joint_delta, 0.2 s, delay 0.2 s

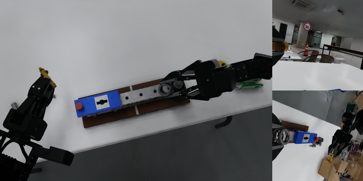R joints -49 -43 88 -75 -23 -27 28, 398 -45 137, 8 88 -47, 94 9 32, 29. L joints -18 53 -60 -79 -33 -8 39, 453 236 153, 85 -52 -3, -12 -13 -98, 18. Camera 212 70 825, 27 -5 -96, -19 -98 0

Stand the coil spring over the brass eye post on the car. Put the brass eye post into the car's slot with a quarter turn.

R660602459636349381432471 L615441564347750600503482
